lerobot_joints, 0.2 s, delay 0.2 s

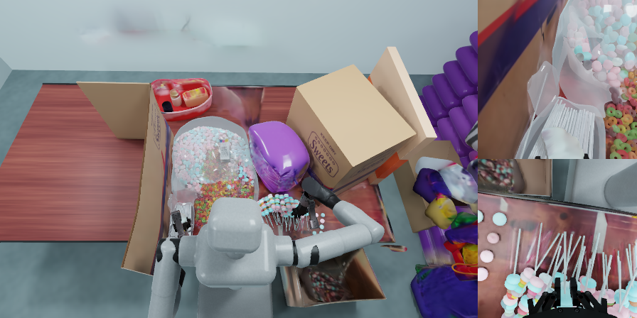R joints 57 72 -89 -97 -52 -66 38, 263 -338 102, -24 10 -97, -15 98 14, 12. L joints 54 10 3 -118 -22 9 25, 233 306 58, 72 27 -64, 35 -94 0, 57. Camera -140 4 1467, 48 -1 -87, 1 -100 2
{"right_j1.pos": 57.5, "right_j2.pos": 71.5, "right_j3.pos": -89.3, "right_j4.pos": -97.1, "right_j5.pos": -51.8, "right_j6.pos": -66.3, "right_j7.pos": 37.6, "right_grip.pos": 18, "left_j1.pos": 53.7, "left_j2.pos": 10.2, "left_j3.pos": 2.7, "left_j4.pos": -117.6, "left_j5.pos": -22.2, "left_j6.pos": 9.4, "left_j7.pos": 25.0, "left_grip.pos": 81}

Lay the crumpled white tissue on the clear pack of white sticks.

{"right_j1.pos": 60.4, "right_j2.pos": 69.4, "right_j3.pos": -95.8, "right_j4.pos": -95.0, "right_j5.pos": -55.7, "right_j6.pos": -63.4, "right_j7.pos": 32.5, "right_grip.pos": 16, "left_j1.pos": 52.6, "left_j2.pos": 10.4, "left_j3.pos": 3.0, "left_j4.pos": -115.1, "left_j5.pos": -22.3, "left_j6.pos": 8.2, "left_j7.pos": 24.7, "left_grip.pos": 56}
